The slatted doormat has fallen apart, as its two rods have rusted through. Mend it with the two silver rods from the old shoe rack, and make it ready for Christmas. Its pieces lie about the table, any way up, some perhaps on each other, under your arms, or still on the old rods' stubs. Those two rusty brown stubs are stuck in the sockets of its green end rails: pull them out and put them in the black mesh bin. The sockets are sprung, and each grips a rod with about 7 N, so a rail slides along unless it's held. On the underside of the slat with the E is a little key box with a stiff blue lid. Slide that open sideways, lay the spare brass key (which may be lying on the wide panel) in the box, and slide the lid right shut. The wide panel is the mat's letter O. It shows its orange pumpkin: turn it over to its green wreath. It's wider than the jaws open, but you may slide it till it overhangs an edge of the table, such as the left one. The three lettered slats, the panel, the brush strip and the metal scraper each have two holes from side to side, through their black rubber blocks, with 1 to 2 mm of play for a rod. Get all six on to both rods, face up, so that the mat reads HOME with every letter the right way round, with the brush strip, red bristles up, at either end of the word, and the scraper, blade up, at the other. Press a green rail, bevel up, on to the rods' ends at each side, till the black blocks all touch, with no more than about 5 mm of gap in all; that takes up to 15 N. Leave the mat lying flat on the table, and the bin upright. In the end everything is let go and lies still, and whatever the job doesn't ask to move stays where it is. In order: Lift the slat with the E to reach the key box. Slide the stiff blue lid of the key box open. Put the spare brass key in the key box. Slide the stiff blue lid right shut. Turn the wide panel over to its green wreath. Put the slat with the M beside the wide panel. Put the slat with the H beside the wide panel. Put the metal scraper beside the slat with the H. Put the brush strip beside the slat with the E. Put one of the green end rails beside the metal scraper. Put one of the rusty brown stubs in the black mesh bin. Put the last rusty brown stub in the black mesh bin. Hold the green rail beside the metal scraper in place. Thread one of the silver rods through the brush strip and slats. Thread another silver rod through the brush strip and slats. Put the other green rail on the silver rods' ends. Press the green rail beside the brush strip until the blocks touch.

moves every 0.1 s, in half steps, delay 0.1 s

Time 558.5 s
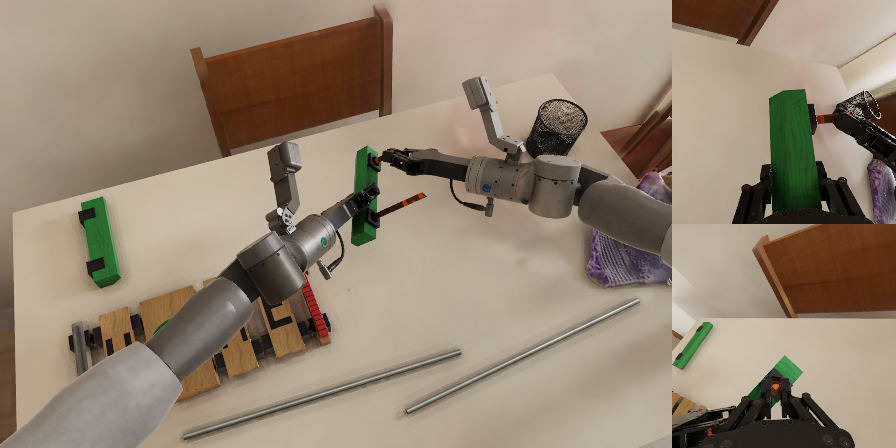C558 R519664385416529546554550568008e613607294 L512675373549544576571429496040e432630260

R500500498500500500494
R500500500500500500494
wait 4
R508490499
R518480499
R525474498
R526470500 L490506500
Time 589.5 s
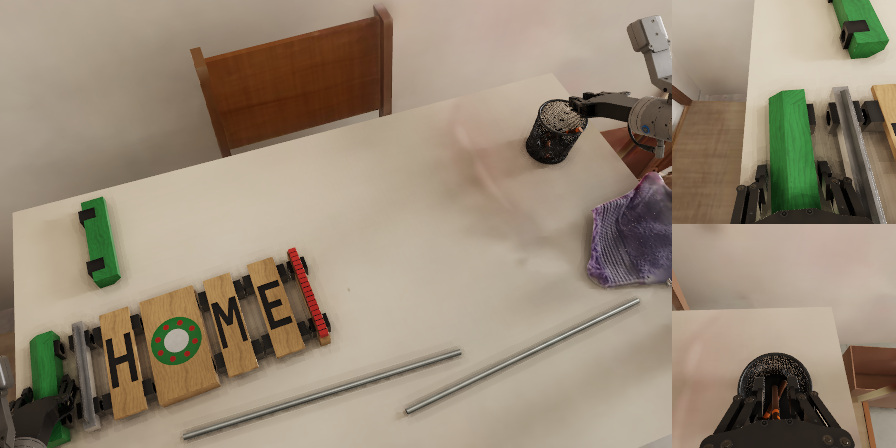C558 R607666417473557577595500533022e620604289 L390699301472561574593500536048e390607194

L504480489
L510460475
L511448471
L511446473
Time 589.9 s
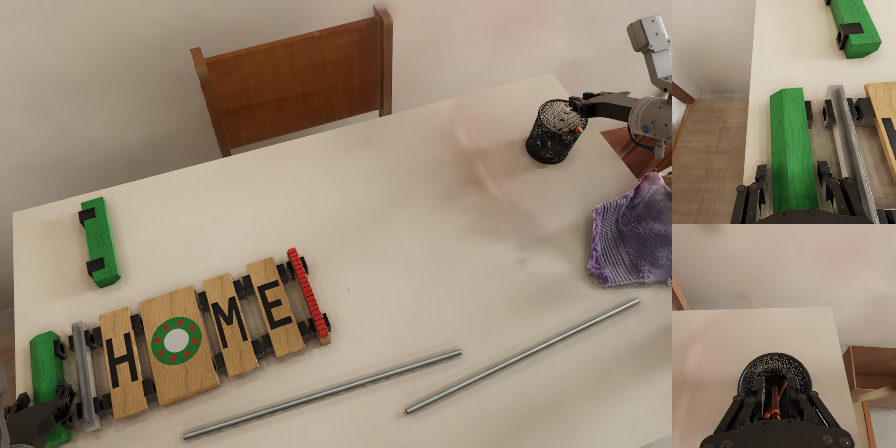C558 R607666417473557577595500533022e620604289 L392695298472562573593501536048e391604190

L505466485
L501488496
hold
hold
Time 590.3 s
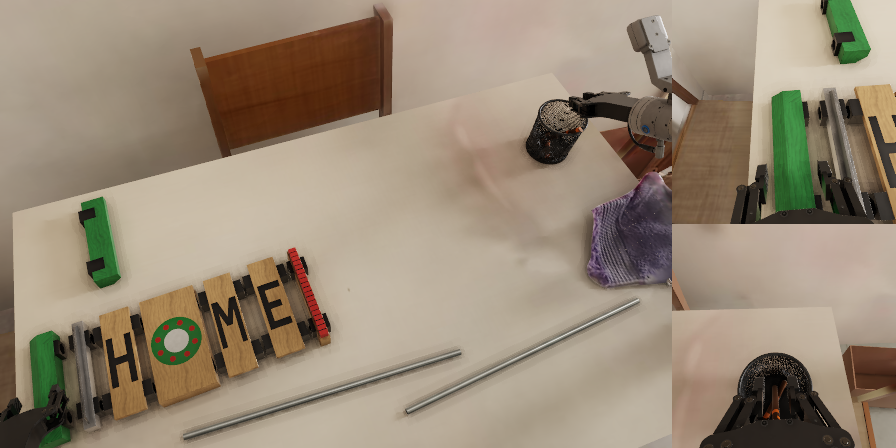C558 R607666417473557577595500533022e620604289 L393689295472562574593500535048e391600186

L496498501493514503507
L494500501487528506507
L483494503486530508505
L483494505486530508500
L483494505488530508500
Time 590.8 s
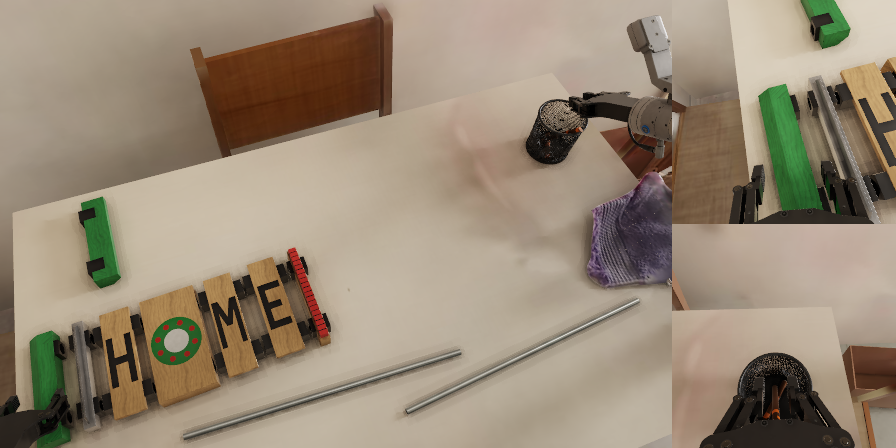C558 R607666417473557577595500533022e620604289 L393690295484568572599506516055e392598184

L483496503488530508500
L483498503486532508500
L483496505486532508500
L485496506489530506500
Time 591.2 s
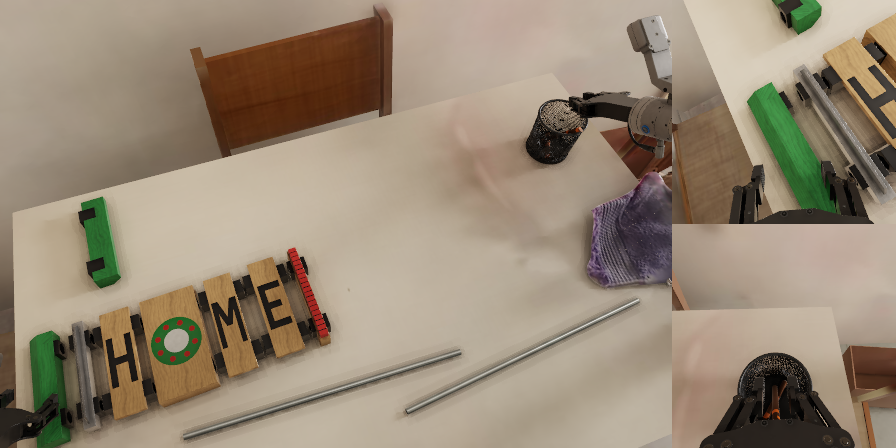C558 R607666417473557577595500533022e620604289 L391690295498575566599512490055e392597184

L487496506489530506500
L485496506486532508500
L486496508486532508500
L486496508486530508500
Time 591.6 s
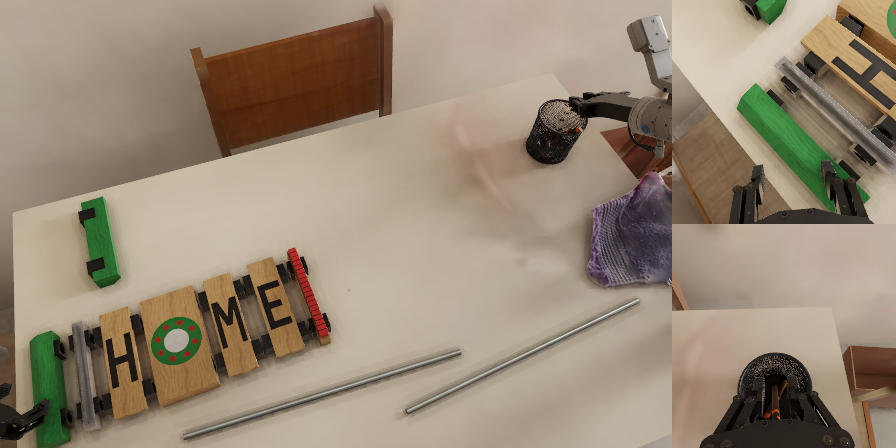C558 R607666417473557577595500533022e620604289 L389690295509581557592514465055e391599187

L487496506487532506500
L488496508489532506500
L486496508488530508500
L489496506487532506500
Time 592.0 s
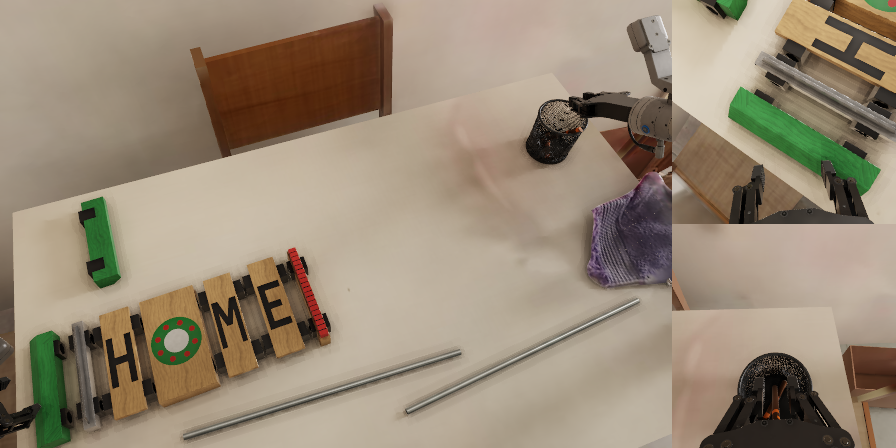C558 R607666417473557577595500533022e620604289 L386691295517588545580514442055e390601193

L488496508487532506500
L489498506488532508500
L491498507489532506500
L489498504487532506500
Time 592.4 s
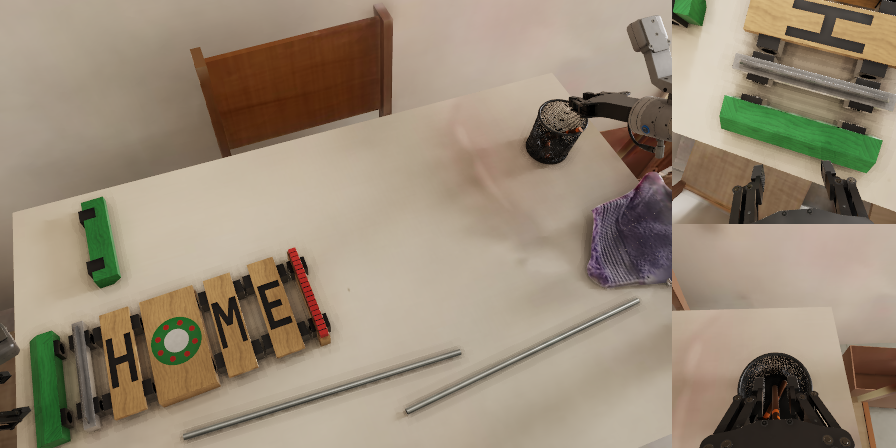C558 R607666417473557577595500533022e620604289 L385690296522592533565511425055e389603200

L489498506486532508500
L489500506486532508500
L491502505486532508500
L495516505491518505500
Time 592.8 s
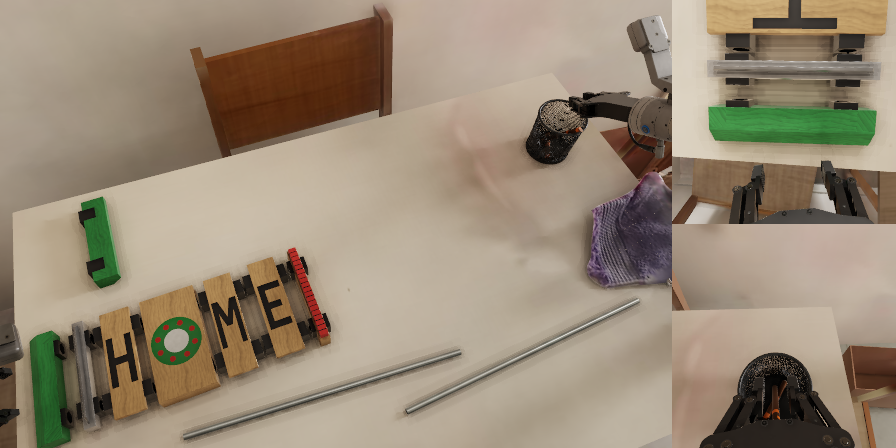C558 R607666417473557577595500533022e620604289 L383691296523596515541505409055e390604211

L499526504498506502500
L500532498e502496514
L502532498e502494514
L502526500
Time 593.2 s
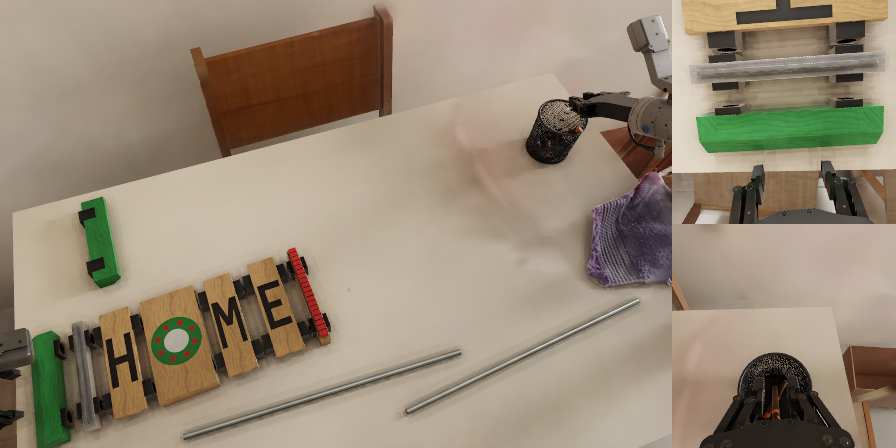C558 R607666417473557577595500533022e620604289 L383695296523597512536503407055e390605215

L504524503
L511516504
L519508505
L525502508
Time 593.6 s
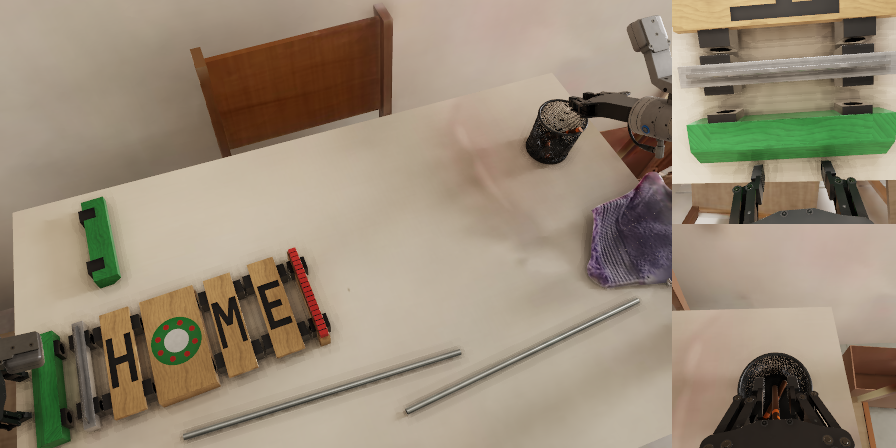C558 R607666417473557577595500533022e620604289 L384699297522597512536503407055e391605217

L525502508
L525502510
L527502511e502488513
L525500510e502486513
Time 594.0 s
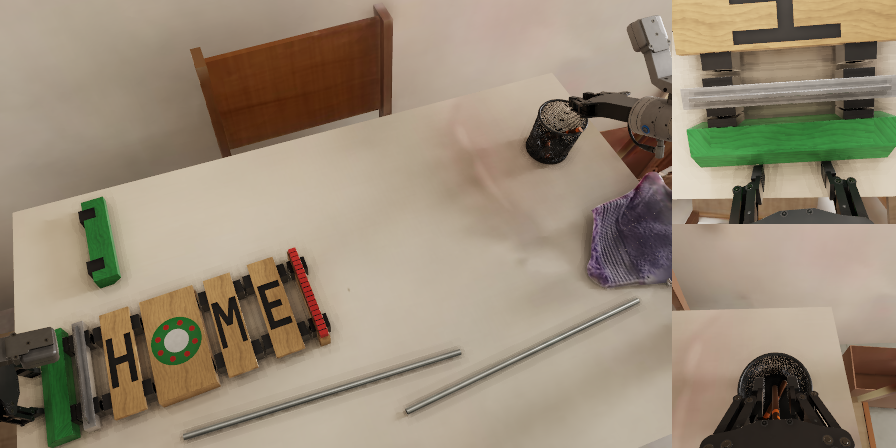C558 R607666417473557577595500533022e620604289 L388700299522597512536503407055e391605218

L519498507
L517498507
L519500507
L521500510
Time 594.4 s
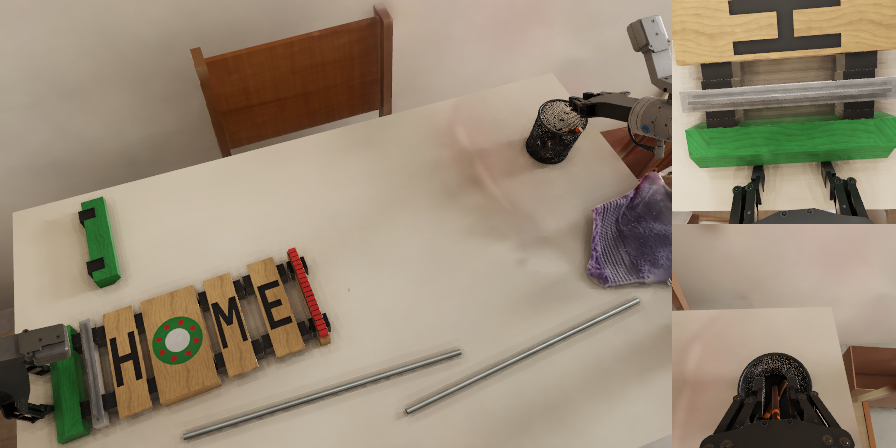C558 R607666417473557577595500533022e620604289 L391700300522597511537503407055e391603219

L523500510
L517498507
L511498504
L510498504
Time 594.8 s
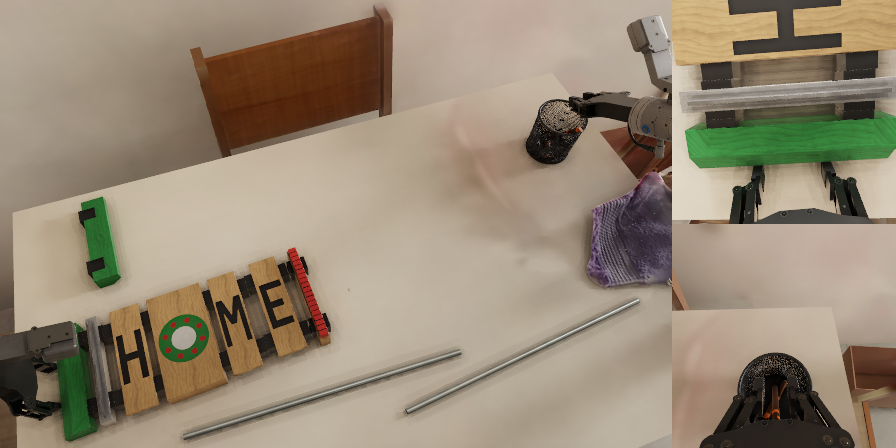C558 R607666417473557577595500533022e620604289 L393700300521597511536503407055e391604220

L508498503
L508498503
L506498503
L506500503
hold
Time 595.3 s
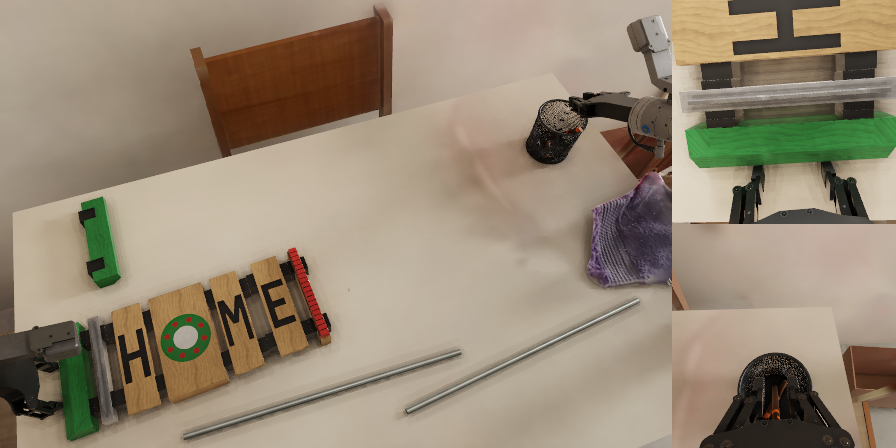C558 R607666417473557577595500533022e620604289 L394700301522597511536503407055e391604220

hold
hold
hold
R482504499498496500500e498500502
R434514493494488499500e492500509
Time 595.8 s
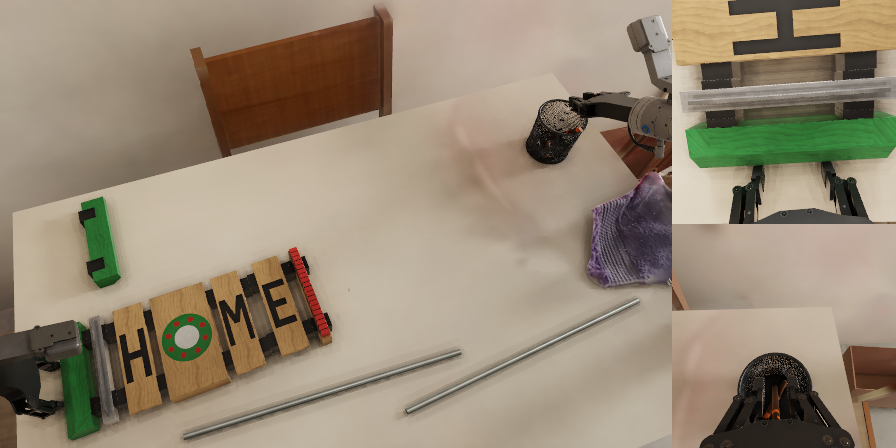C558 R606666417473558577594500533022e620604289 L394700301522597511536503407055e391604220

R364526479490474500500e485500516
R300536457484460497500e476498524
R260542430481450495500e468496531
R234538397479442490500e461492536
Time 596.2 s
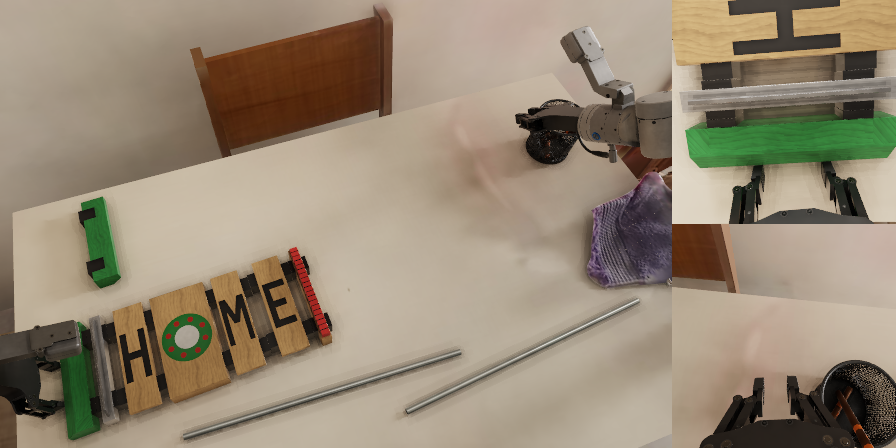C558 R577672410460565564586502551022e617603292 L394700301522597511536503407055e391604220

R232538360478436484500e457488537
R246532324481432480500e453482539
R278530293484430475500e451476538
R322528274487428469500e447472536
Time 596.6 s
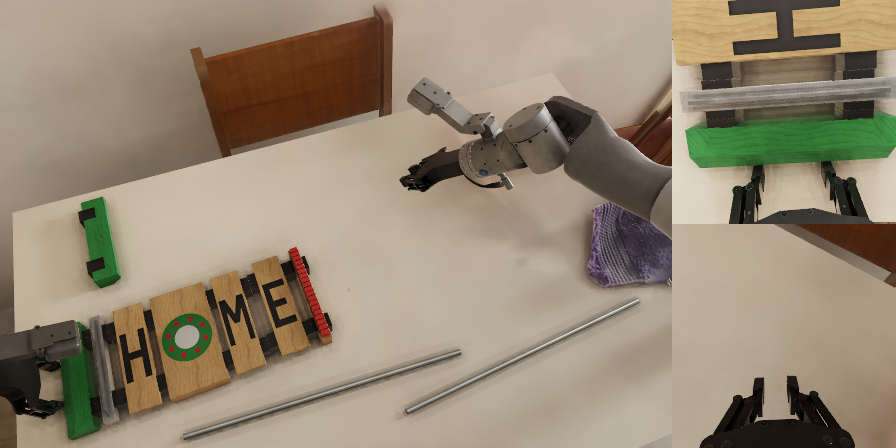C558 R525681379447579531555504584022e608601300 L394700301522597511536503407055e391604220

R367524268491428468500e446468533
R417522277496432467500e448464530
R462522295500436465500e451464524
R496518321503442468500e456464519
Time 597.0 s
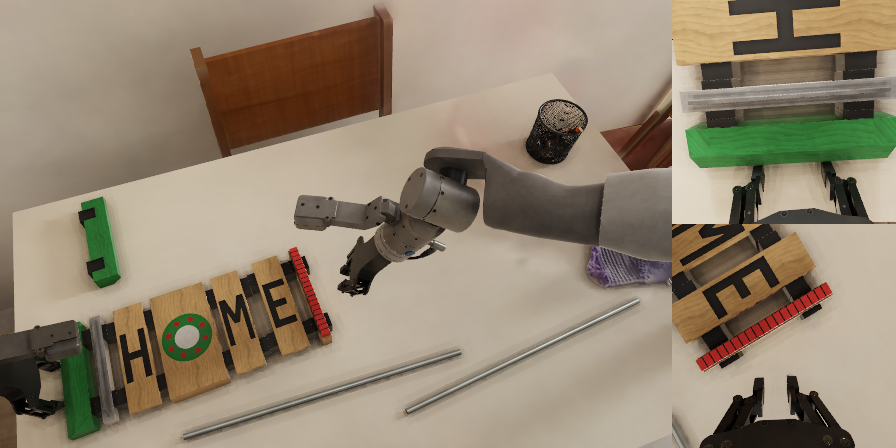C558 R501686332461592502509502600022e597594306 L394700301522597511536503407055e391604220

R517514353505452472500e461466514
R530510387504460476500e468472511
R530506422505470481500e474478508
R520502455502482488500e483486503
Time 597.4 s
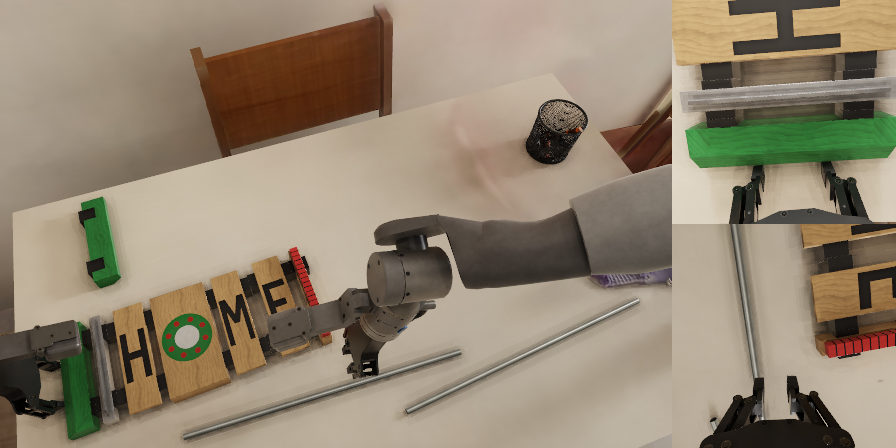C558 R504689306478597495479500598022e591589309 L394700301522597512536503407055e391604220

R507500481501492496500e494494501
R503502496
hold
hold
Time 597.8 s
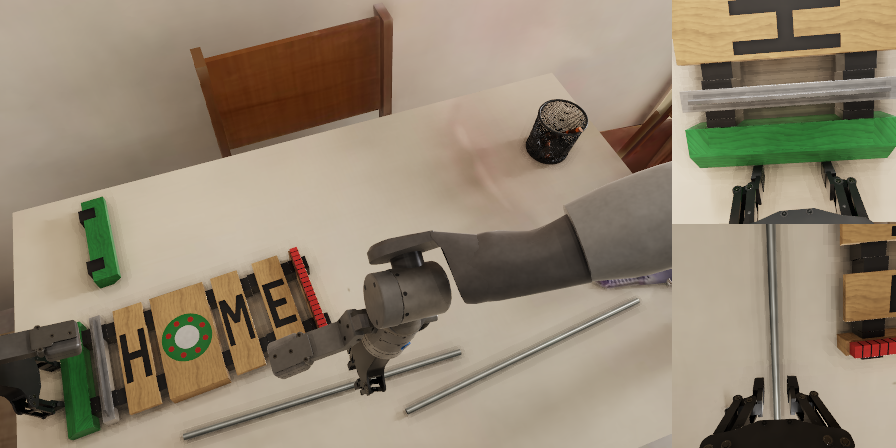C558 R507689301483598495471500596022e589587309 L394700301522597512536503407055e391604220

hold
R500510498
R500520500
R500524502
R502520502
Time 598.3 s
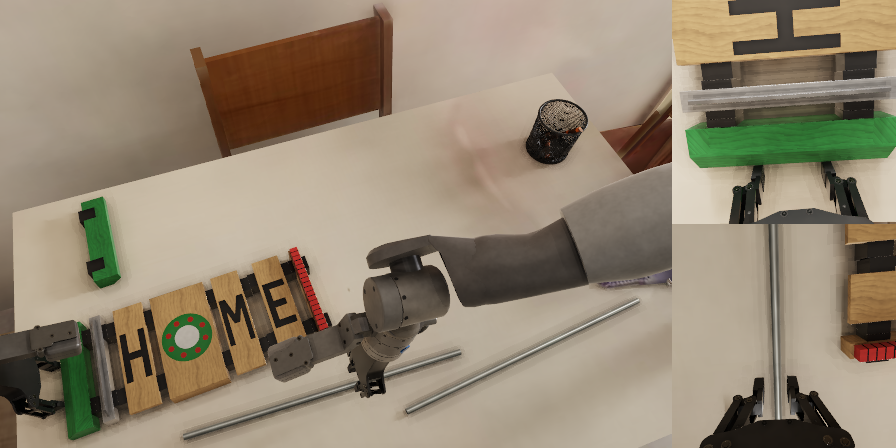C558 R507692300483598495471500596022e588588310 L394700301522597512536503407055e391604220

R502514502e487488504
R500514502e483484503
R501514506
R501514504
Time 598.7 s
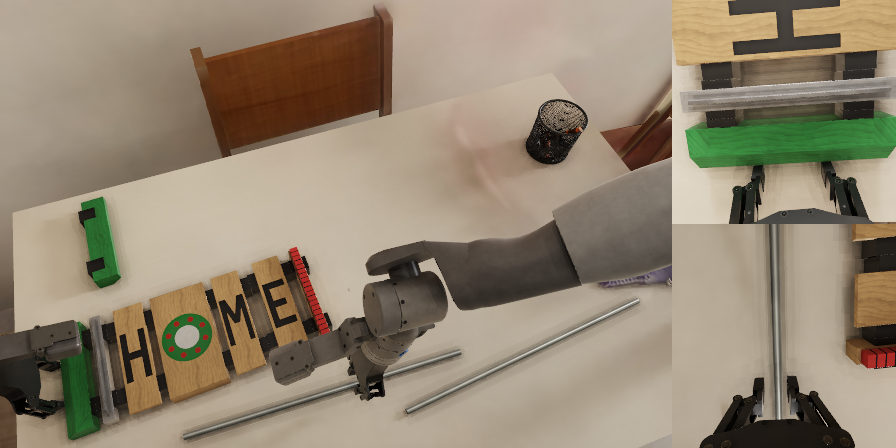C558 R507695300483598495471500596022e586587310 L394700301522597512536503407055e391604220

R502512502
R500512502
R500512502
R500510502
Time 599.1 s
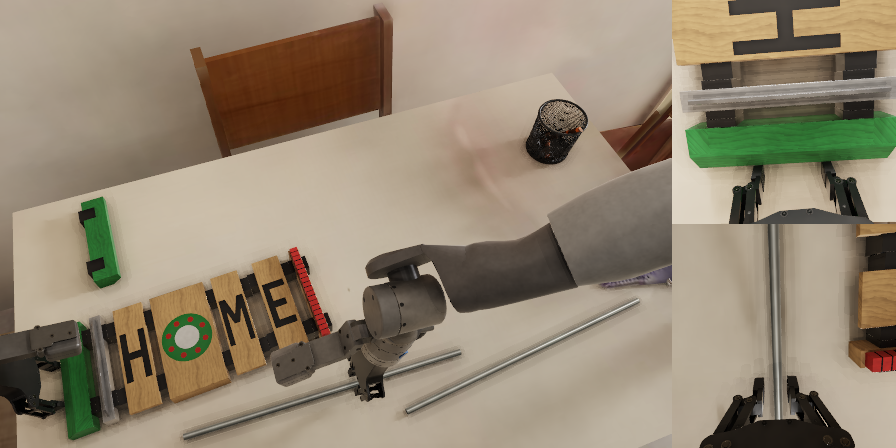C558 R507697300483598495471500596022e585588311 L394700301522597512536503407055e391604220

R500510502e489492502
R499510504e487492502
R501508506
R501508504
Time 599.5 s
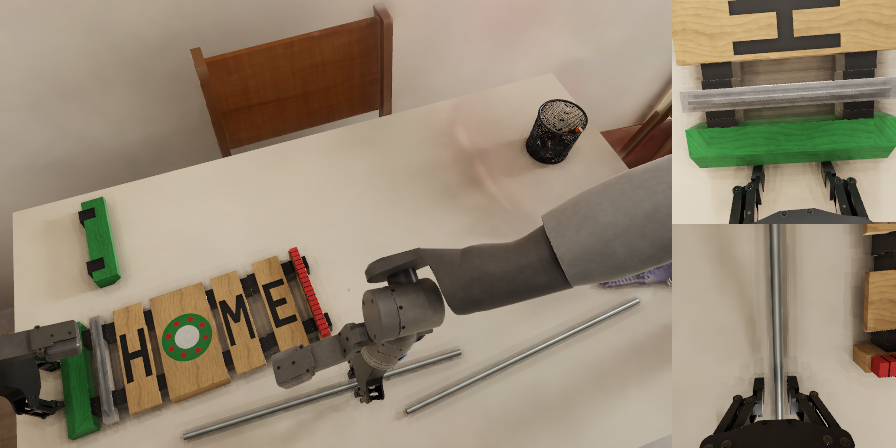C558 R507699300483598494471501596022e583588311 L394700301522597512536503407055e391604220

R500510502
R500510502
R500510502
R500510502
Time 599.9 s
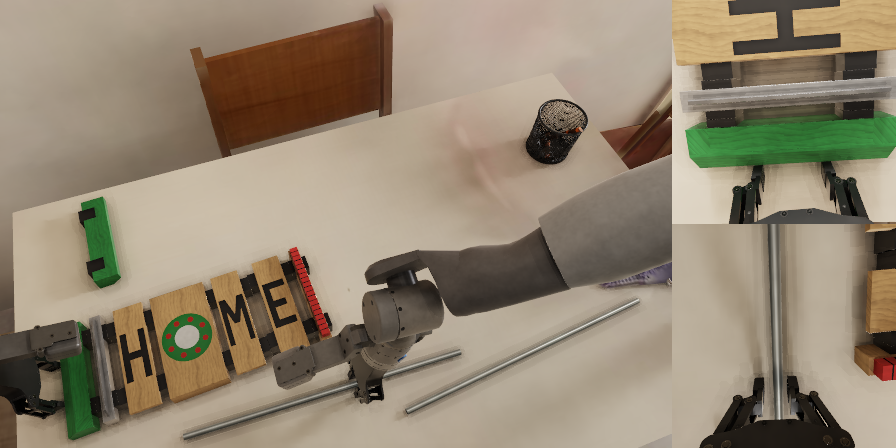C558 R507701300483598494471500596022e583589311 L394700301522597512536503407055e391604220

R500508502
R500504502
R500504502
R499504504
R499504504
R500504502
R500504502
R500504502
R500504502
R500504502500500500479
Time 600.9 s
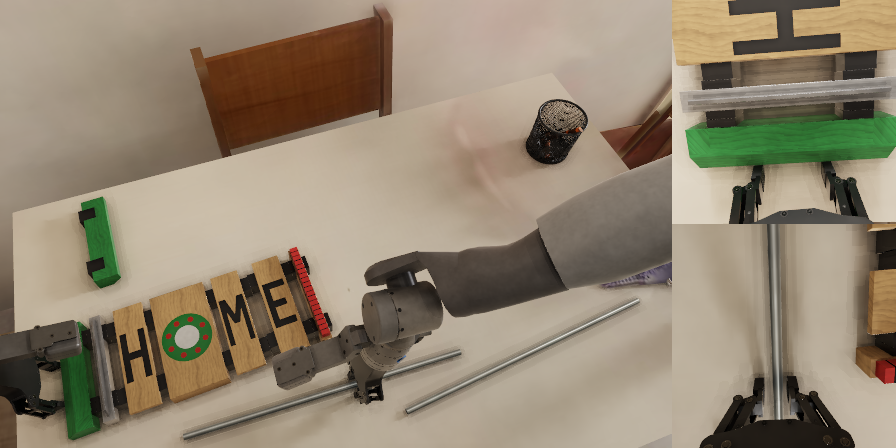C558 R507701301483598494471501596021e583589311 L394700301522597512536503407055e391604220

R500504502500500500479
R502502502500500500490
R502502502500500500494
R502502502500500500494
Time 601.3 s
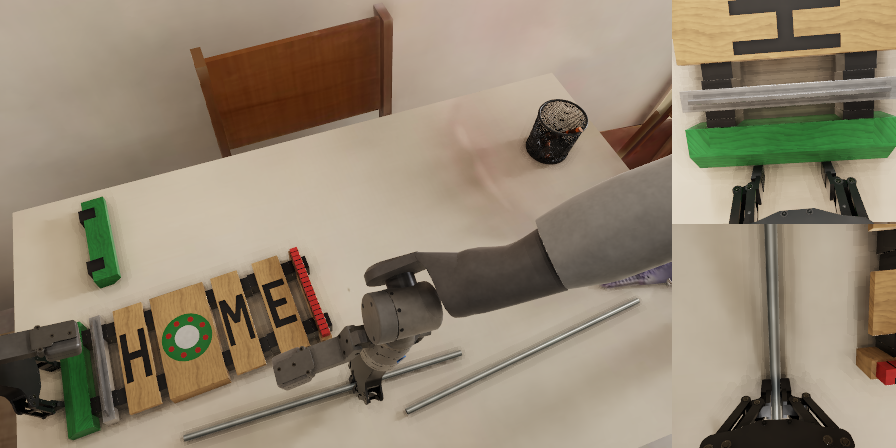C558 R507702301483598494471501596008e583589311 L394700301522597512536503407055e391604220

R502500502500500500494
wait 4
R500476502
R500450500
R502426511
R506416521502498502493
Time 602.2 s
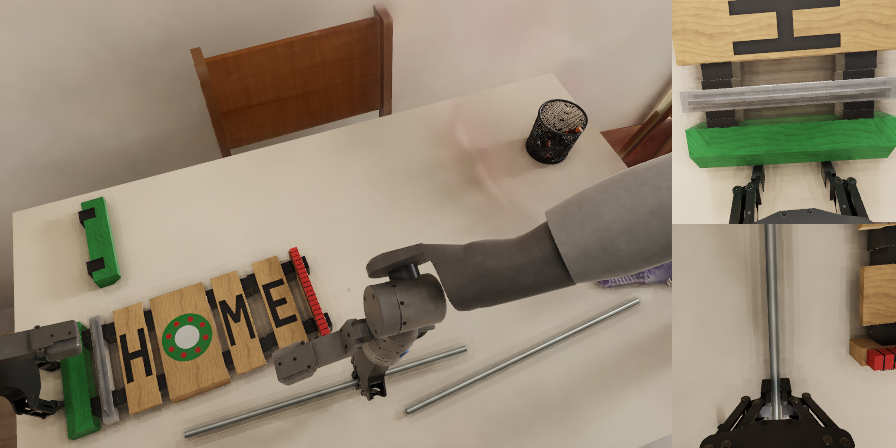C558 R508696301484599494471501596009e585585310 L394700301522597512536503407055e391604220

R518424546506498503493
R528436560506498503493
R535444567506500503493
R533444569506500503493
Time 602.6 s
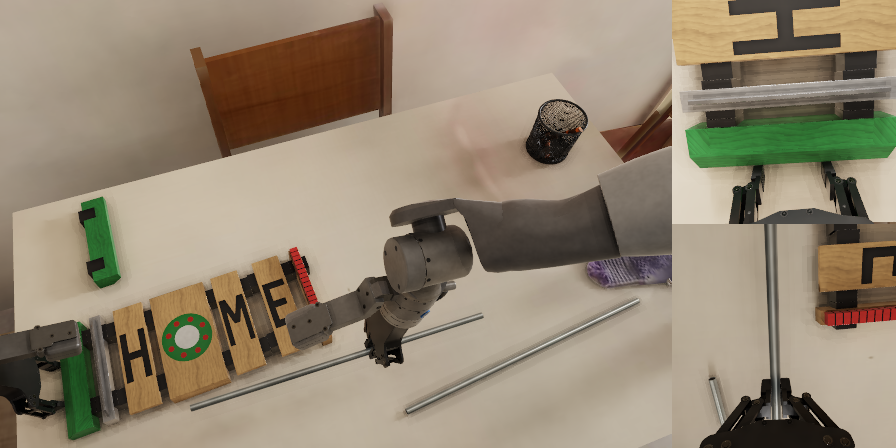C558 R512684308483598495470500595009e591576307 L394700301522597512536503407055e391604220

R535444567
R535444569506500501493
R534444571506500503493e539492476
R533442567506498503493e538500478
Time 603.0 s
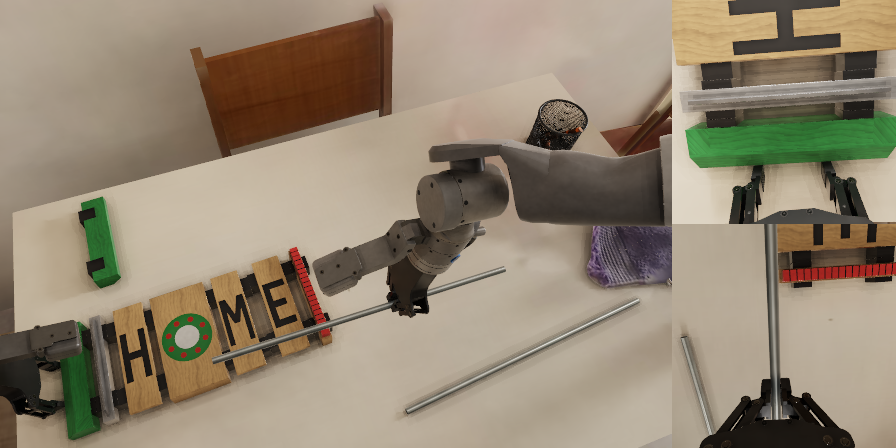C558 R521672323483598498468497595009e599569301 L394700301522597512536503407055e391604220

R525450557
R520456548
R511476528
R502490511e509508497
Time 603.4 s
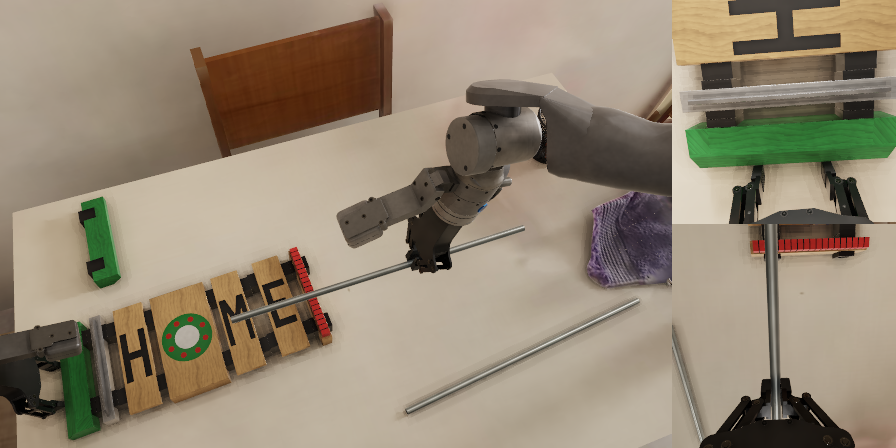C558 R527663334482598500468494595009e604568298 L394700301522597512536503407055e391604220

Re508510499
R494498497
R496498499
R496498499
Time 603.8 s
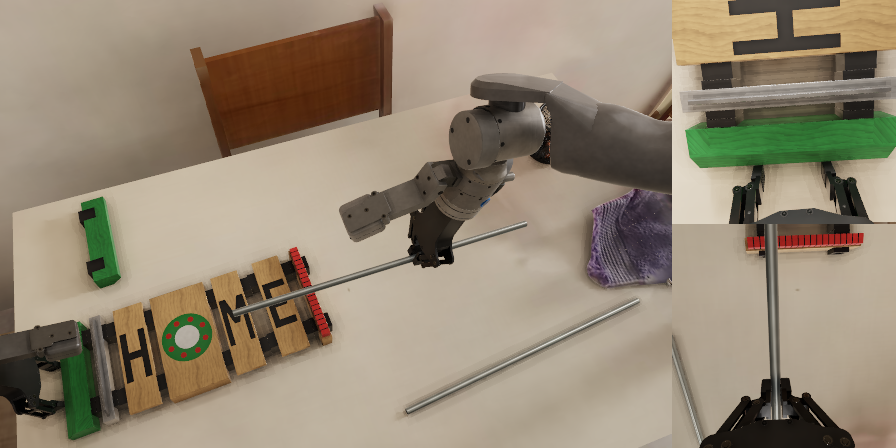C558 R527662335482598500468494595009e605569298 L394700301522597512536503407055e391604220

R496498499
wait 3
R501502508502500502493e502504500
R500512533503500505493e499512506
R505524566505500505493e494524513
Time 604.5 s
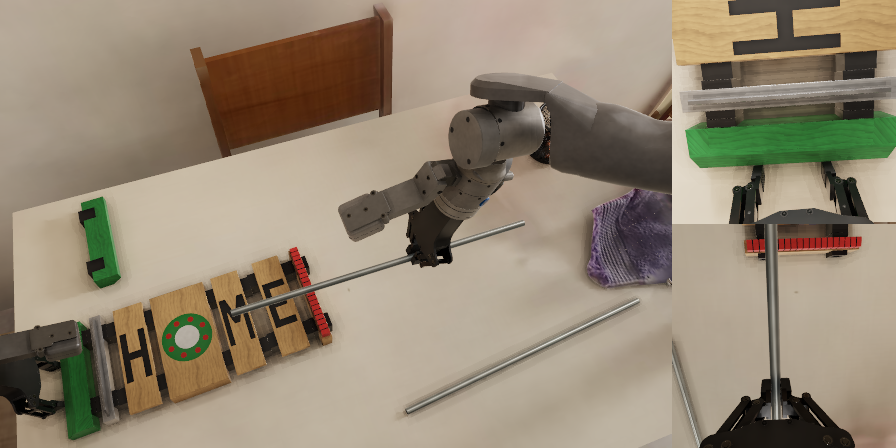C558 R526663336480598500468493594009e604570298 L394700301522597512536503407055e391604220

R515536590505500507493e489534518
R527550602507500507493e486542520
R544564607508500503493e486550522
R558572601506500501493e484554520
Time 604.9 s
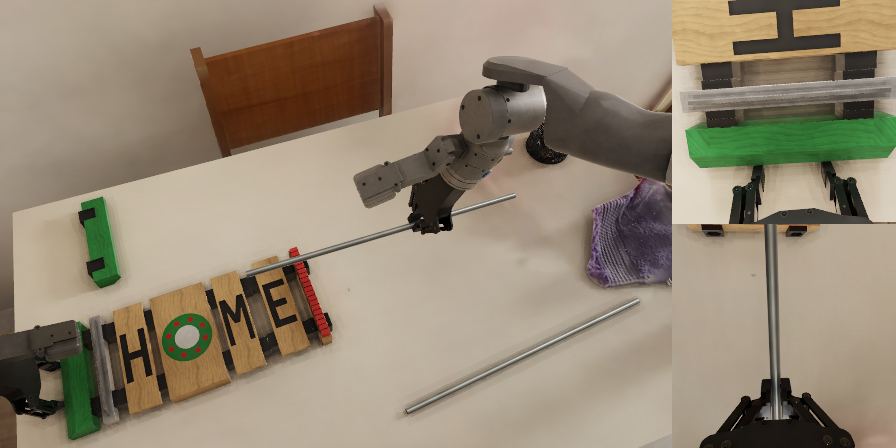C558 R530670355475597505467486593009e602577302 L394700301522597512536503407055e391604220

R572576589504500499493e487556516
R579576572505500497493e490552512
R576568552503500496493e490546508
R563554535501498496493e493536505
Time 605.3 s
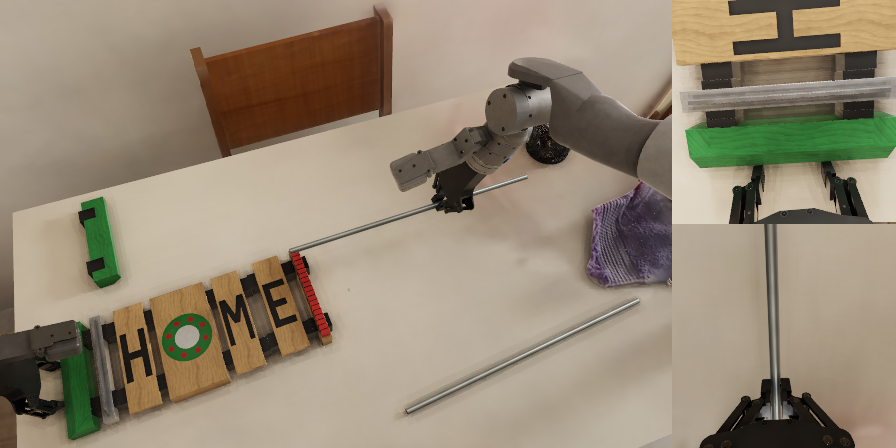C558 R544685372476597509465483592009e600587305 L394700301522597512536503407055e391604220

R541534521e495524503
R517514507e498510502
R504502501
hold
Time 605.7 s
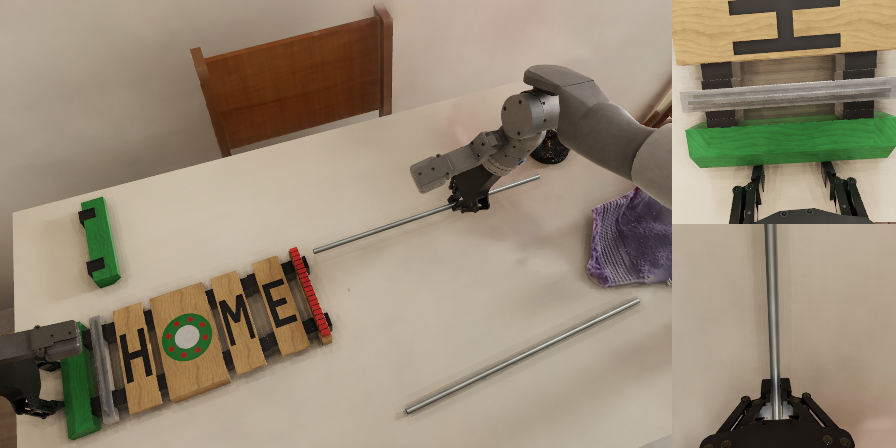C558 R551690376477597509464483592009e599592306 L394700301522597512536503407055e391604220

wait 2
R498504500
R498506500
R498510500
R500510500
R498510500
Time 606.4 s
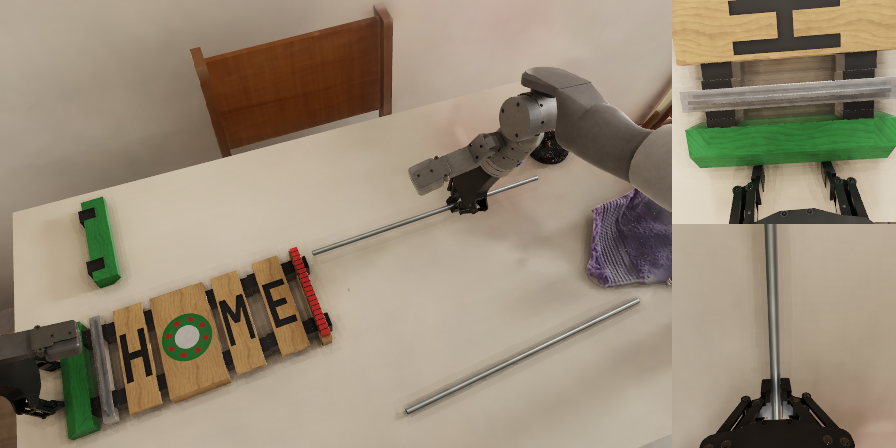C558 R550691376477597509464483592009e598592306 L394700301522597512536503407055e391604220

R498510500
R498510500
R500510500
R498510500
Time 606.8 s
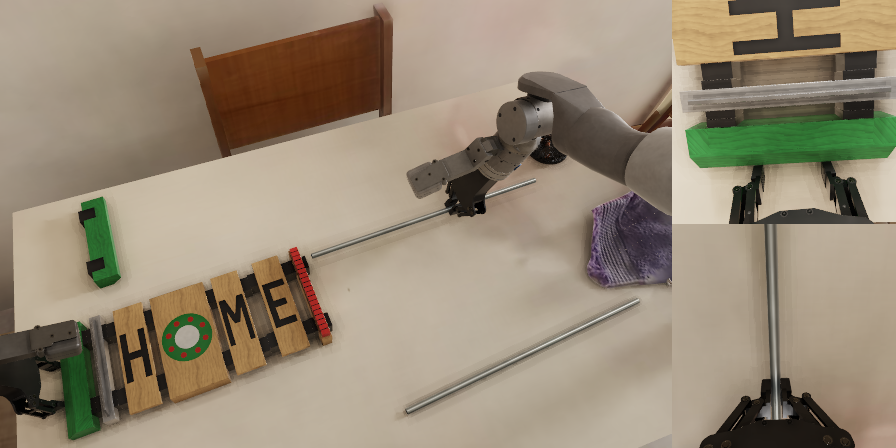C558 R550693376477597509464483592009e598593306 L394700301522597512536503407055e391604220

R498508500
R498508500
R496508499
R496510499
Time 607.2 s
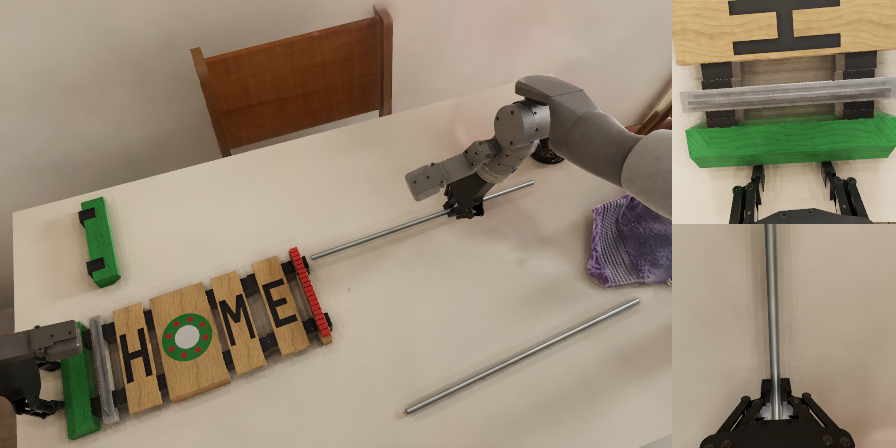C558 R550695375477597509464483592009e597593306 L394700301522597512536503407055e391604220

R496510499
R496508499
R496508499
R496508499
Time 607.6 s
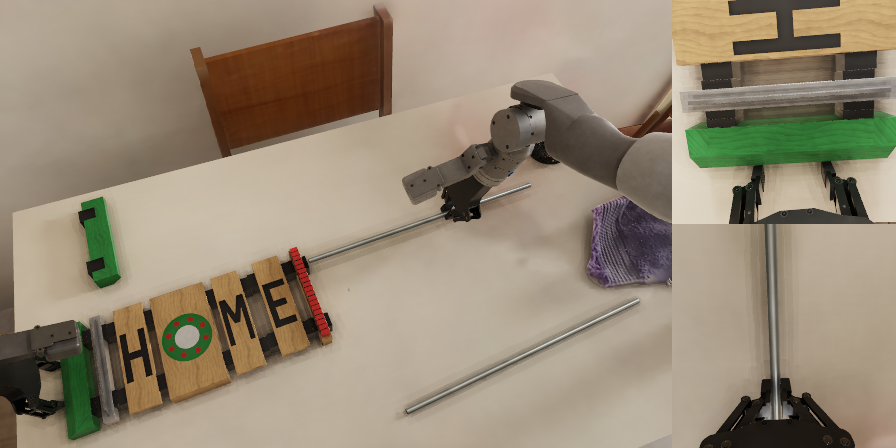C558 R549696375477597508464483592009e597594307 L394700301522597512536503407055e391604220

R496510499
R494508499
R496508499
R496508499
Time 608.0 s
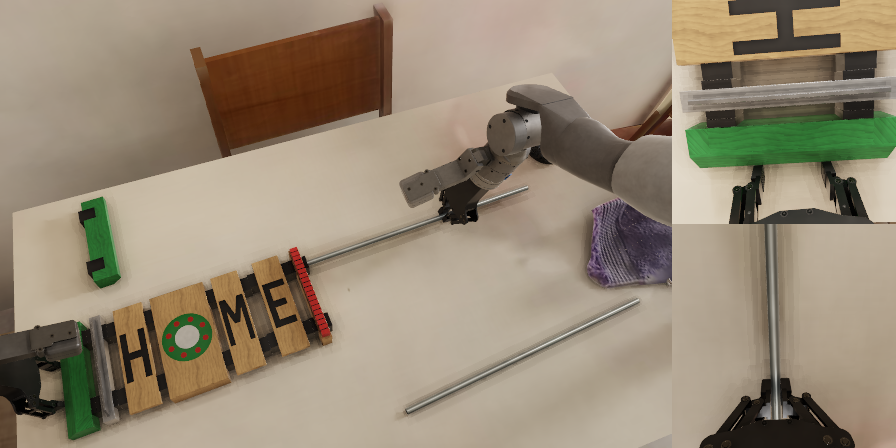C558 R548698375477597508464483592009e596595307 L394700301522597512536503407055e391604220

R494508499
R494508499
R496506499
R496502499
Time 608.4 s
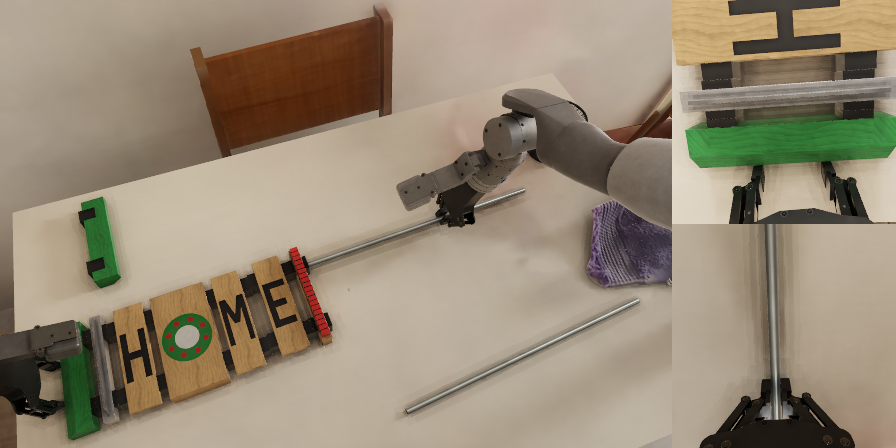C558 R547699374477597508464484592009e595596307 L394700301522597512536503407055e391604220

R494500499
R490500496
R487500496
R486498498
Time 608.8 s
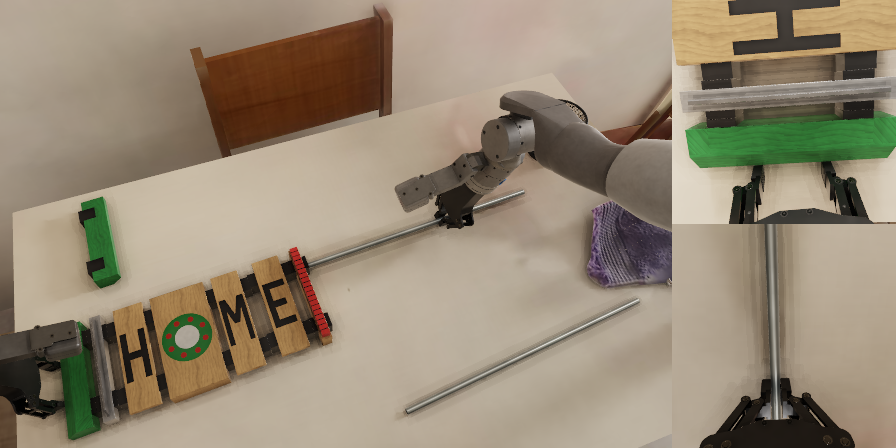C558 R546700374477597508464484592009e595596307 L394700301522597512536503407055e391604220

R488498498
R488498498
R488500498
R486498498
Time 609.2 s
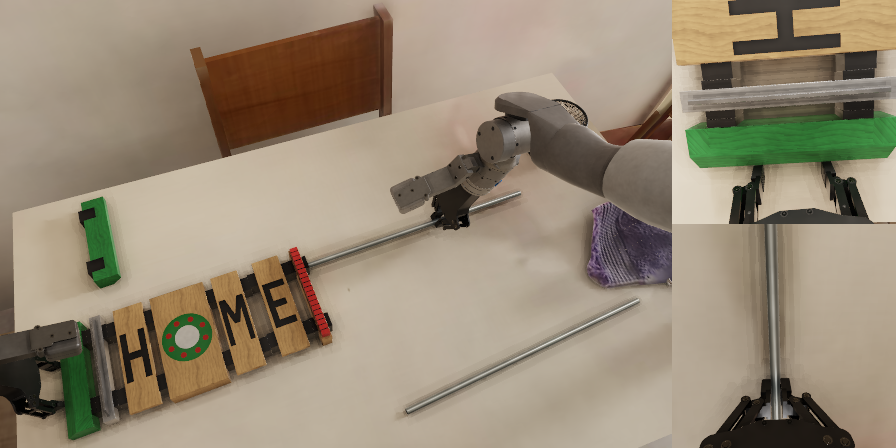C558 R544700373477597508464484592009e595596307 L394700301522597512536503407055e391604220

R490498496
R492498499
hold
hold
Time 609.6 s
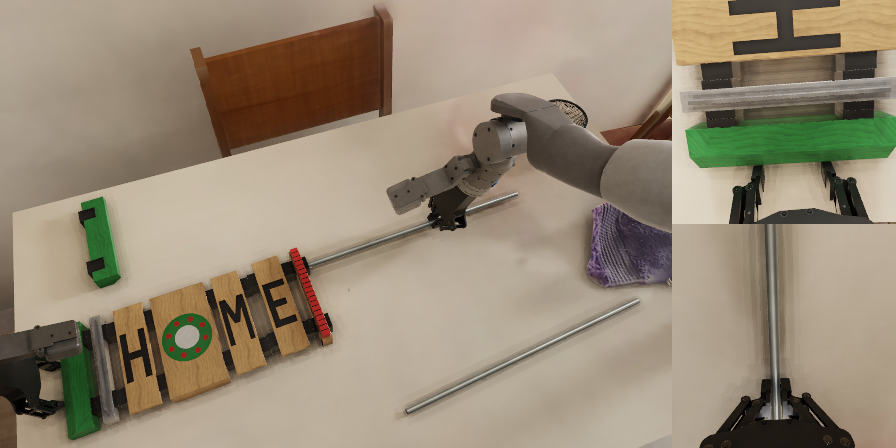C558 R543700373477597508464484592009e594595308 L394700301522597512536503407055e391604220

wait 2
R489500496
R477500490502500498493
R481500491
R481500491
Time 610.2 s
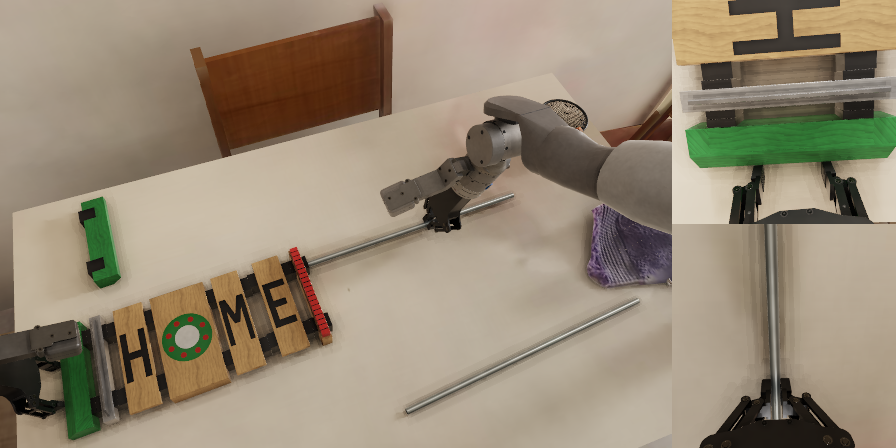C558 R540700372478597509464483592009e594595308 L394700301522597512536503407055e391604220

R479500490
R470500487
R473500489
R473500489
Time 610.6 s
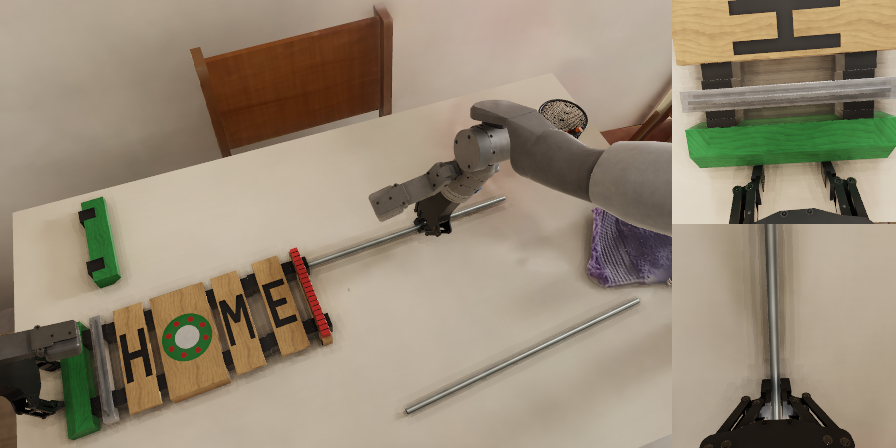C558 R536700370478597510464483592008e593595308 L394700301522597512536503407055e391604220

R472500487
R470500487
R471500489
R471500489
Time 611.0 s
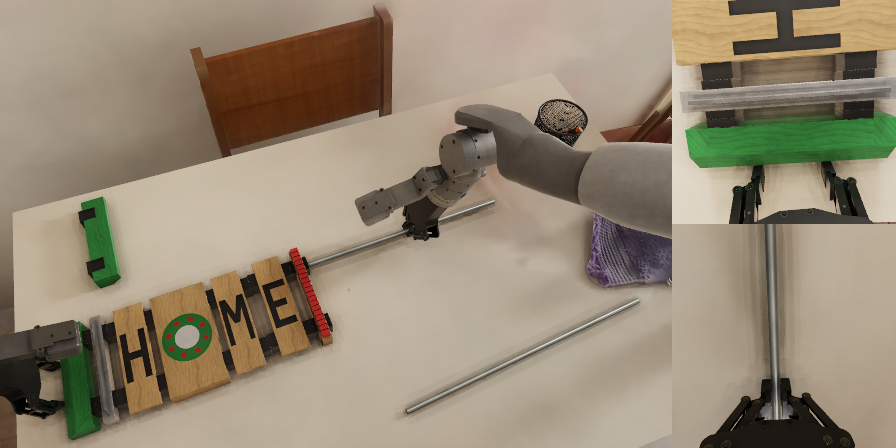C558 R531700368478597510464483592008e591595309 L394700301522597512536503407055e391604220

R472500487
R472500487
R472500487
R472502487
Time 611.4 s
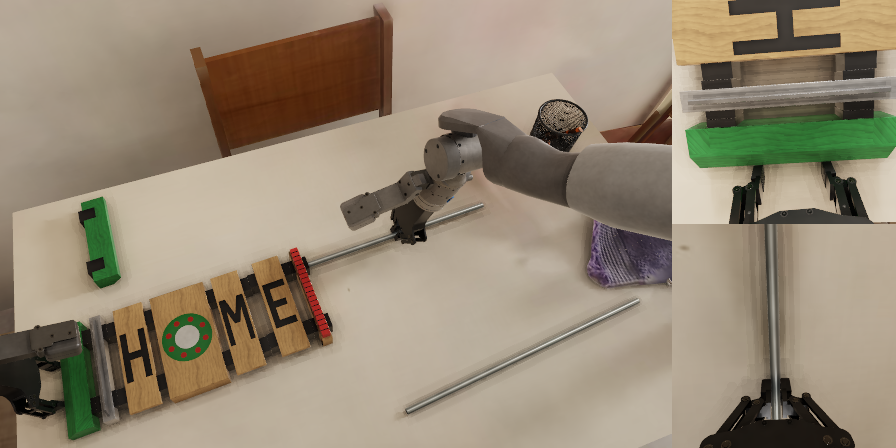C558 R525699366478597510464483592009e589595310 L394700301522597512536503407055e391604220

R472502487
R472502487
R474502487
R472502487
